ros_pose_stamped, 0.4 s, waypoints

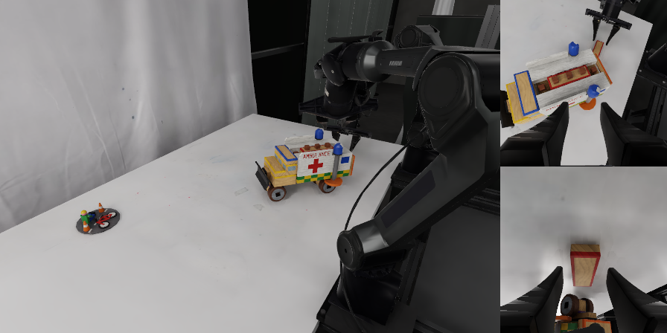R 235 -286 39, -5 50 -87, -99 -11 -1, 46. L 175 33 253, 23 -64 -73, -90 -43 10, 35. Camera -47 715 497, 50 -73 -47, -83 -56 0
right_pose: {position: {x: 0.2349, y: -0.2856, z: 0.0393}, orientation: {x: -0.721, y: 0.643, z: 0.192, w: 0.175}}
right_gripper: {position: 0.0459}
left_pose: {position: {x: 0.1754, y: 0.0325, z: 0.2526}, orientation: {x: 0.797, y: -0.478, z: 0.285, w: 0.233}}
left_gripper: {position: 0.0349}

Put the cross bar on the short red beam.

right_pose: {position: {x: 0.2352, y: -0.2812, z: 0.0201}, orientation: {x: -0.721, y: 0.643, z: 0.190, w: 0.175}}
right_gripper: {position: 0.0454}
left_pose: {position: {x: 0.1754, y: 0.0325, z: 0.2526}, orientation: {x: 0.798, y: -0.477, z: 0.286, w: 0.233}}
left_gripper: {position: 0.0366}
